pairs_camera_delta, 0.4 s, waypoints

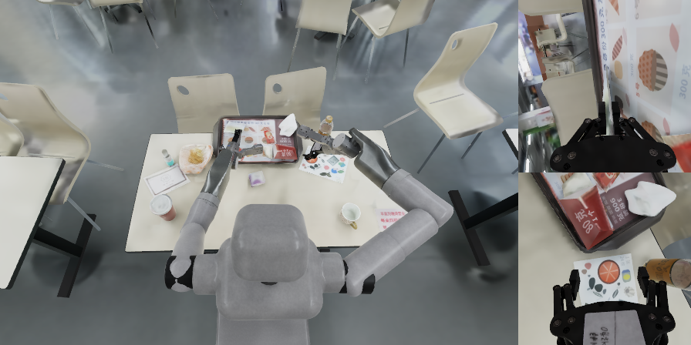R 216 -105 1208, -34 -6 94, 45 -88 11, 69. L -94 -197 1399, 16 -59 79, -9 79 61, 7. Camera 1198, 1 -46 -89

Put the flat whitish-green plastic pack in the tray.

R: position x=+0 y=+0 z=+0 | L: position x=+2 y=+0 z=+0 rotation rx=+0.1 ry=+0.1 rz=+0.2 grip=-7
